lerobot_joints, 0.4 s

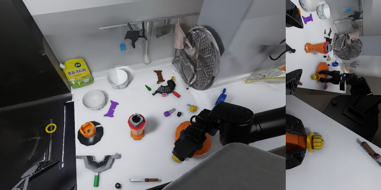R joints -80 -59 101 -142 -2 51 65, 281 -137 39, -8 14 -99, 86 51 1, 30. L joints 30 18 53 -139 25 32 -88, 281 280 224, 48 -84 -27, -87 -49 -1, 92. Camera 143 81 766, 54 -15 -83, -26 -97 0
{"right_j1.pos": -80.3, "right_j2.pos": -58.6, "right_j3.pos": 101.0, "right_j4.pos": -142.0, "right_j5.pos": -2.4, "right_j6.pos": 50.8, "right_j7.pos": 64.6, "right_grip.pos": 32, "left_j1.pos": 29.7, "left_j2.pos": 17.9, "left_j3.pos": 52.7, "left_j4.pos": -138.6, "left_j5.pos": 25.2, "left_j6.pos": 31.9, "left_j7.pos": -87.5, "left_grip.pos": 100}

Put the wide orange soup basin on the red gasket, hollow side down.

{"right_j1.pos": -81.3, "right_j2.pos": -59.0, "right_j3.pos": 100.1, "right_j4.pos": -143.0, "right_j5.pos": -3.3, "right_j6.pos": 51.4, "right_j7.pos": 65.8, "right_grip.pos": 0, "left_j1.pos": 29.7, "left_j2.pos": 17.9, "left_j3.pos": 52.7, "left_j4.pos": -138.6, "left_j5.pos": 25.2, "left_j6.pos": 31.9, "left_j7.pos": -87.5, "left_grip.pos": 100}
